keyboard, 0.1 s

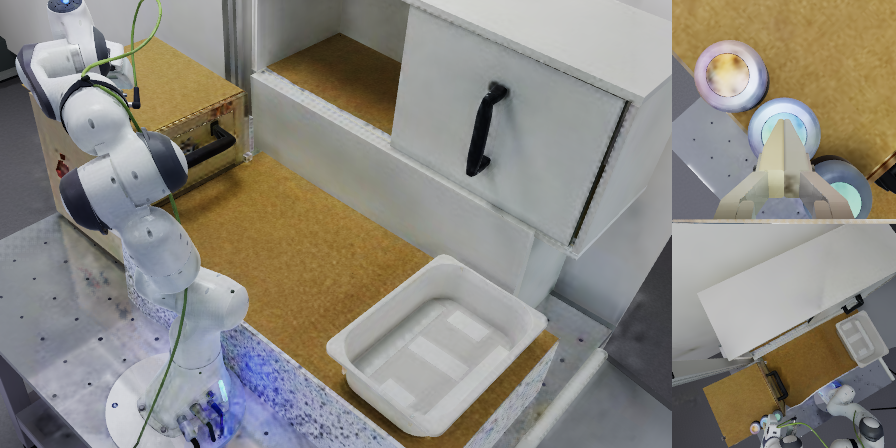R -514 983 1520, -4 94 35, 100 1 9, 0. Camera 1437, 4 66 75, 100 -6 0

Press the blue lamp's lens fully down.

> r9
